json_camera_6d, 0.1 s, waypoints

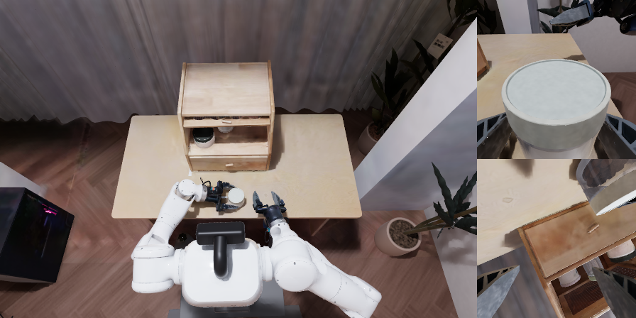R 118 154 1303, -25 -70 67, -90 -9 -42, 86. L -11 193 1399, 92 20 33, -2 89 -46, 77. Camera 1350, -1 -46 -89
{"right": {"position": [0.118, 0.154, 1.303], "rotation": [-0.355, 0.713, 0.605, -0.901, -0.089, -0.424], "gripper": 0.086}, "left": {"position": [-0.011, 0.193, 1.399], "rotation": [0.384, -0.419, -0.823, -0.022, 0.887, -0.461], "gripper": 0.077}}

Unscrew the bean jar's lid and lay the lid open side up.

{"right": {"position": [0.095, 0.177, 1.300], "rotation": [-0.244, 0.740, 0.626, -0.931, 0.003, -0.366], "gripper": 0.086}, "left": {"position": [-0.011, 0.193, 1.400], "rotation": [0.379, -0.426, -0.822, -0.005, 0.887, -0.463], "gripper": 0.036}}
